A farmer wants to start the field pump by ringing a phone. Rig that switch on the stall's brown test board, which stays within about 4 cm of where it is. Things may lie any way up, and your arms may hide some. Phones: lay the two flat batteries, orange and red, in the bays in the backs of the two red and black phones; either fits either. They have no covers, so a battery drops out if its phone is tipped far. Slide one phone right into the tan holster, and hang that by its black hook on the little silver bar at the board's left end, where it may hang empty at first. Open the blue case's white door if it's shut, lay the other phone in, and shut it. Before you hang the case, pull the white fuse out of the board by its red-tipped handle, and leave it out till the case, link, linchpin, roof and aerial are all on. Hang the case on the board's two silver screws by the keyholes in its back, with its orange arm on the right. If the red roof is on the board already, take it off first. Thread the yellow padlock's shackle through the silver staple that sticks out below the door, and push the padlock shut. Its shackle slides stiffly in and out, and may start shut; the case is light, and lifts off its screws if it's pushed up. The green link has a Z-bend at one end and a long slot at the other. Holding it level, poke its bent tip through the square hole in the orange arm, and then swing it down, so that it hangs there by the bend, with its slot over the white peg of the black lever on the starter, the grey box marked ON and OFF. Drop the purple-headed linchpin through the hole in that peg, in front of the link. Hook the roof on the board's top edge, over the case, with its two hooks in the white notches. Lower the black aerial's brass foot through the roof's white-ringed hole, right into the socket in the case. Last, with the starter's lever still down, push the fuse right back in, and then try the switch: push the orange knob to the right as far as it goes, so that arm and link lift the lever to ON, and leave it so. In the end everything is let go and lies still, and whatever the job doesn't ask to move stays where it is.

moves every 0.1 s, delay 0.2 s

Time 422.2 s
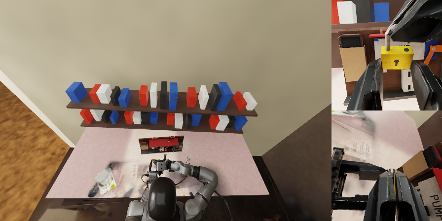C545 R487716337413539531503443582004e571692307 L489723343503467594600504498030e463745260

hold
R500499499500500500518
R499499499500500500518
R500500500500500500513
R502501504
R502500504
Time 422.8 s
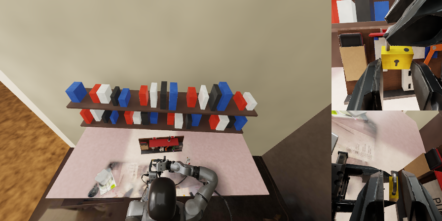C545 R486715335413539529502444583020e570692307 L489723343503468595600505498030e463745260

R502501504
R502501502
R502501502
hold
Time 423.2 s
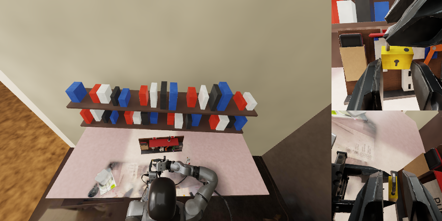C545 R486715336413539529503444582021e570692307 L489723343503468595600505498030e463745260

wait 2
R509497497
R515494495
R516491492
R507493491
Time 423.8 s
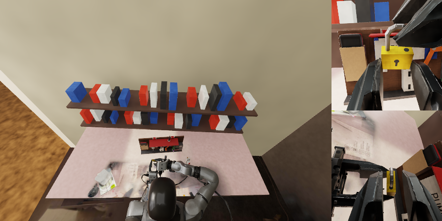C545 R489715337414540531504443582021e572692306 L489723343503468595600504498030e463745260

R506495492
R506495493
R507495494
R505496494
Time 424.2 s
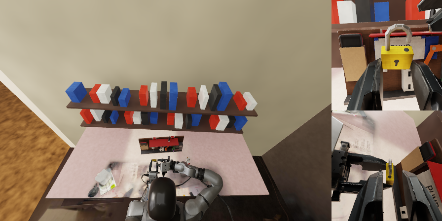C545 R494713335414540531504443582021e576690302 L489723343503468595600504498030e463745260

R504497495
R504497495
R504497495
R504498496
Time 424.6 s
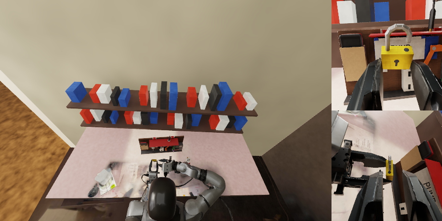C545 R496712334414539531503443582021e578689299 L489723343503468595600504498030e463745260

R503498496
R501499497
R499499497
R499500497
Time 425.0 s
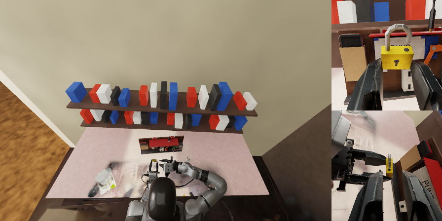C545 R497711333413539531503443582021e579688298 L489723343503468595600504498030e463745260

R499500497
R499500498
hold
hold
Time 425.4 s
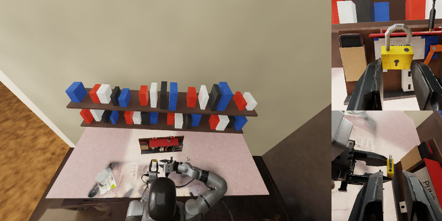C545 R497711333413539530503443582021e579688297 L489723343503468595600504498030e463745260

hold
Re501515501
Re500530503
R500497502e497539504
R501493504505501500500e495533504
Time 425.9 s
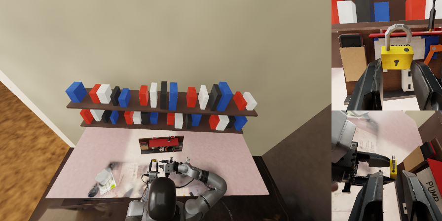C545 R497712332413539528503446584021e579691298 L489723343503468595600504498030e463745260

R502495504503502500500
R503499503
R502502501
R501502500
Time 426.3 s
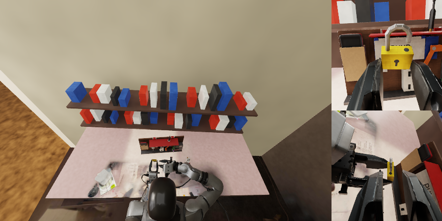C545 R497710332413539530503442582021e578699299 L489723343503468595600504498030e463745260

R501502500
hold
hold
hold
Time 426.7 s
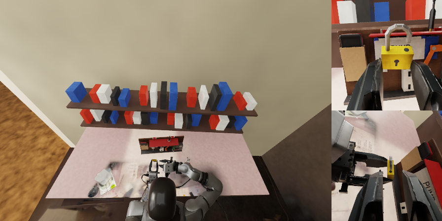C545 R497710332413539530503443582021e578701299 L489723343503468595600504498030e463745260

hold
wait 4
R505501503498502504500 L500502500499503495490
R511501506495505507500 L501503499498505490490
R514498508494507509500 L501504498497507487490
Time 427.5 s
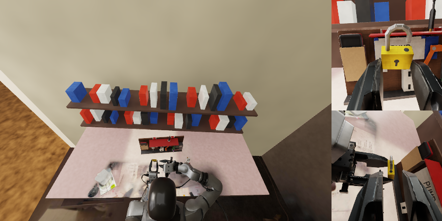C545 R497711332413539530504445583021e579702298 L488723343503468595600503498030e463745259

R514495508495507509500 L501505498497507488490
R514495507495505509500 L501504498497506489490
R515494507495505508500 L501503498498505490490
R515494507495505508500 L501504498498505491490
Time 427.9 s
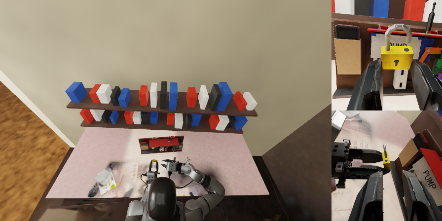C545 R502712335412533535515451586021e581704294 L489724343506470595599490491030e463745259

R510495504497503506500 L500502499499504493490
R510496504498503506500 L500504499498504494490
R512496504497503505500 L500504499498504493490
R515496505496504506500 L499503499498504492490
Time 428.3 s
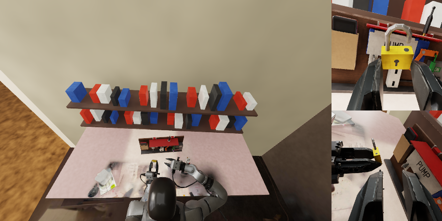C545 R507711337412527539525457587021e583705289 L489725343508471595597479485030e462745258

R515495505496504506500 L499503499498504492490
R515495505497504507500 L499503499498504492490
R511495503498503505500 L500502499499503494490
R511496503498503505500 L499502499499502495490
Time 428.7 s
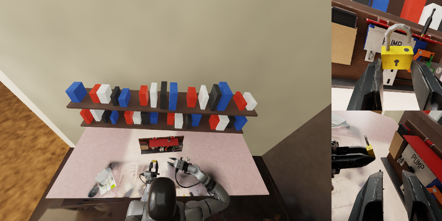C545 R513711339413524543532463587021e585705285 L489725343510473596593469481030e462745258

R513496503498503505500 L499503500499502495490
R516497503497504506500 L499503500499503493490
R516496503497504506500 L499503500499503493490
R516495503497504506500 L499502500499503493490
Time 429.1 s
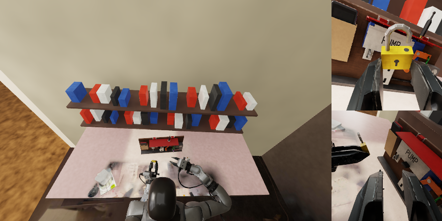C545 R517712339414521546537466586021e586705282 L489726343511473596591464479030e462745257

R515495503498504506500 L499502500498503493490
R516495502498504506500 L499503500498503493490
R516496501498504505500 L499502500499503493490
R517496501499504505500 L498502500499503493490
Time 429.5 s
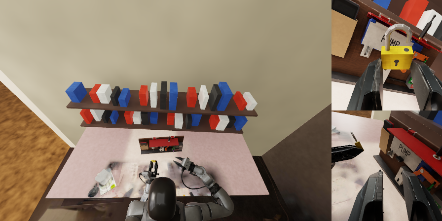C545 R523712340415517550545472585021e587704277 L489726343512474596586455477030e462745257

R516495501499504505500 L498503501499503493490
R516495502499504506500 L498503501499503493490
R516495502498504506500 L498502501499502494490
R513496501499503505500 L499501501499502495490
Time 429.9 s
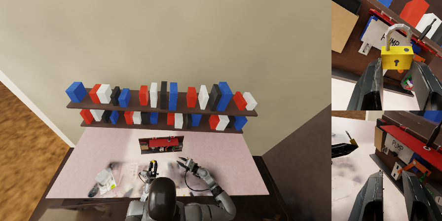C545 R529712340417515554550476583021e588704273 L488727343513473596582448474030e462745257

R513496500499503504500 L499501501499502495490
R515496500499504504500 L500501502499502495490
R517496499499505504500 L500502502499503494490
R516495499499504505500 L499502503499503494490
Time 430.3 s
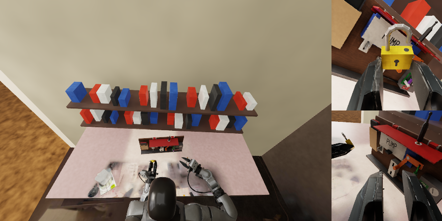C545 R534713340419512558555481581021e588703269 L488727344513474596577442474030e462745258

R516495499499504505500 L499502503499503494490
R516495500499504505500 L499501503499502494490
R516496500499504504500 L500502502499502494490
R516496499500505504500 L500502503499502494490
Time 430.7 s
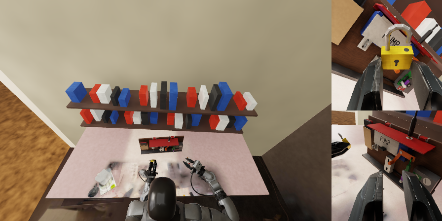C545 R540713339422510562561485578021e589702265 L487728345514474596571436472030e462745258

R516497498500505504500 L500502503499503494490
R516496497500505505500 L499501504499503494490
R516495497500505505500 L500502504498502494490
R517496497499505504500 L500503504498502495490
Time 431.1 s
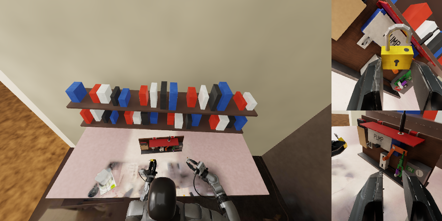C545 R545714338425509566565488575021e588702262 L487728346515475596566431471030e462745259

R517496497499505504500 L501503504498503495490
R517496498500505504500 L501503504498503495490
R511496499500503504500 L501502502499502496490
R511496497500504503500 L501502503499502496490
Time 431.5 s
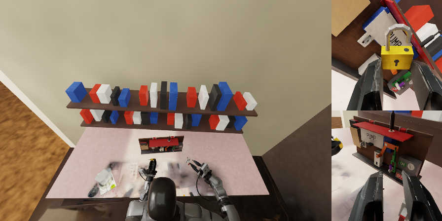C545 R552714337430508571571491570021e588701258 L487729347515476596560425472030e462745260

R513497495499504503500 L501502504498502495490
R516497494499505504500 L501502505498503495490
R515495495500505504500 L502503504498503495490
R516496495500506503500 L502503504498503495490
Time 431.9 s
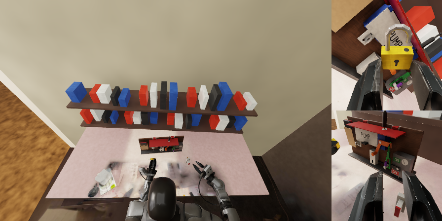C545 R556714335433507574574493567021e587701255 L487729348516477596556422472030e462745261

R516496495500505503500 L501503504498502494490
R516496495500505503500 L501502505498502494490
R512497497500504503500 L501501504498502496490
R512497496500504503500 L502502503498502496490
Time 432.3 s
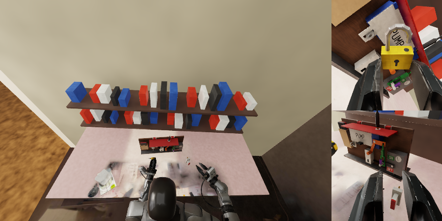C545 R561714333438506578578496562021e586701251 L488730350517478596550417473030e462746262

R513497494500505503500 L502502503498502495490
R516498493499506503500 L502502505498502495490
R515497493499505503500 L502502505497502495490
R515497494500505503500 L502503505497502495490
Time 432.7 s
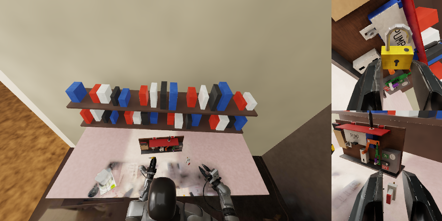C545 R567714331443506582582498557021e585701248 L488731351517480596543414474030e463746263

R517498494499506503500 L502503505497502494490
R517498493499506503500 L502502505497502494490
R512498495499504502500 L502502503498502496490
R507498497 L503504506495502492490
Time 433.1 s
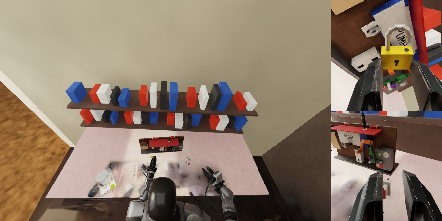C545 R571714329447505585585499553021e584701245 L488731353518482597538411476030e463746265

R503499499 L504505509493503487490
R502500499 L504505509493503488490
L504506507493503487490
L504507507492502486490
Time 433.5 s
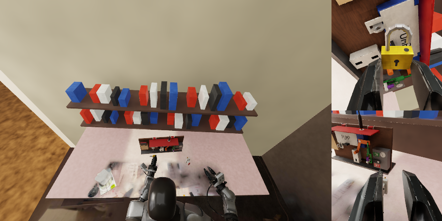C545 R573713328449505586586499551021e583701244 L489733355518486597526405482030e465747266

L504506506493502487490
L503505506493502489490
L503505506493502490490
L504504506494502490490
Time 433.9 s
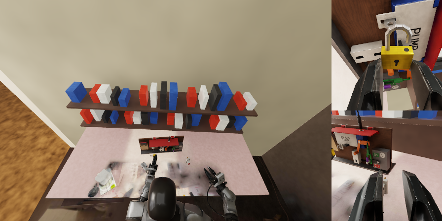C545 R573713328449504586586500551021e583701244 L490735357518492598513401490030e467747268

L504503504496501493490
L503502505498501496490
L502500505
L501500506
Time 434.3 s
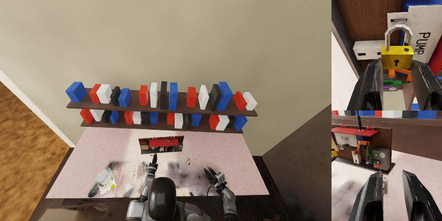C545 R573713328450504586586500551021e583701244 L491736359518497598502400497030e468747270

L501500505
L501499505
L501499505500501499490
L502499505
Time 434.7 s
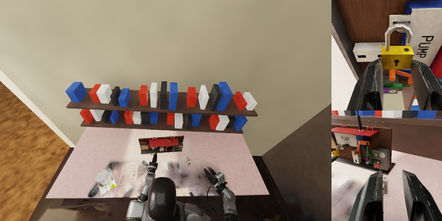C545 R573713328450504586586500551021e583701244 L490736361518498598501400497030e469747271

L501499505
L502499505
L502499505
L501499505
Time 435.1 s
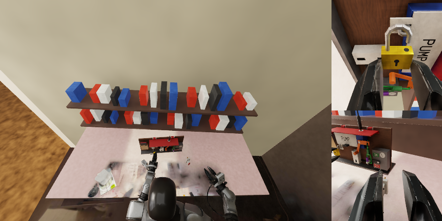C545 R573713328449504586586500551021e583701244 L490736363518498598500400497030e469747273

L501498505
L502498504
L502499502
L502499501
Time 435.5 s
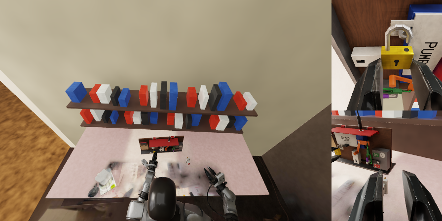C545 R573713328449504586586500551021e583701244 L490737364518498598500400498030e469747274

L502498501
L502497500
L502497500
L502497500
L501497500
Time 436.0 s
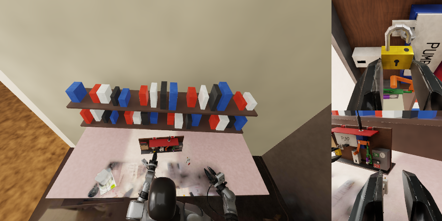C545 R573713328449504586586500551021e583701244 L490737364518498598500400498030e469747274

L501498500
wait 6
L500499502499503499490
L501497504499506499490
L500499505499505499490
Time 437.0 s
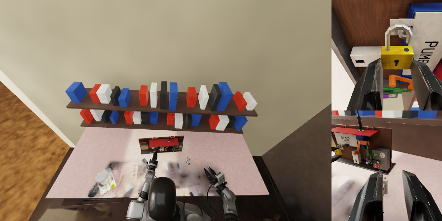C545 R573713328449504586586500551021e583701244 L491736364519497598500400497030e469747275

L499501505
L498504505
L497504505
L497504504
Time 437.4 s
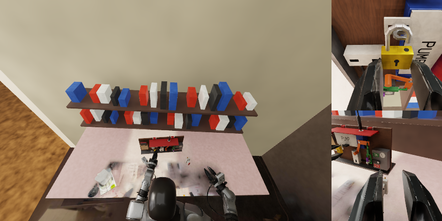C545 R573713328449504586586500551021e583701244 L491735366524497597499400497030e467746277

L498503504
L498503505e506500503
L497503506e507500503
L497504506
